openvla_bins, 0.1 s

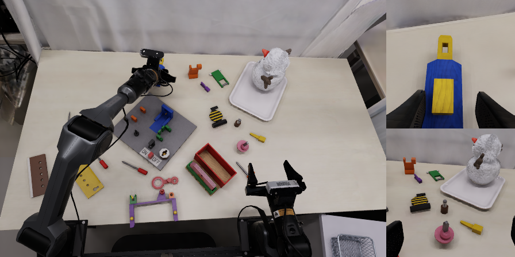R 223 113 711, -7 -76 64, 100 -6 3, 100. L -140 -224 956, 7 -34 94, 98 22 0, 46. Camera 859, 11 -41 -91

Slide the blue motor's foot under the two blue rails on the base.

128 128 128 128 128 128 255 128 128 128 128 128 128 115
